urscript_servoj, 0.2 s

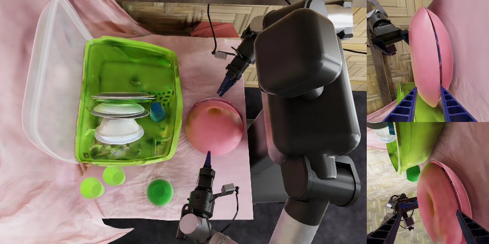R joints 48 -25 -6 -116 -118 57 -112, 156 -175 89, 67 67 -33, -24 -23 -95, 80. L joints -27 55 -55 -81 142 64 -58, 216 67 65, -27 -91 -31, 9 29 -95, 35. Camera 320 284 1261, -1 -28 -96, -100 5 0
servoj([0.8357, -0.4423, -0.1071, -2.0192, -2.0623, 0.9926, -1.9499]) # right
rq_move(57) # right
servoj([-0.4737, 0.9524, -0.9653, -1.4210, 2.4770, 1.1147, -1.0072]) # left
rq_move(168) # left

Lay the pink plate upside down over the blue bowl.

servoj([0.8330, -0.4580, -0.1497, -1.9670, -2.1001, 1.0359, -1.9773]) # right
rq_move(56) # right
servoj([-0.4778, 0.9644, -0.9464, -1.3431, 2.4980, 1.1848, -0.9727]) # left
rq_move(164) # left
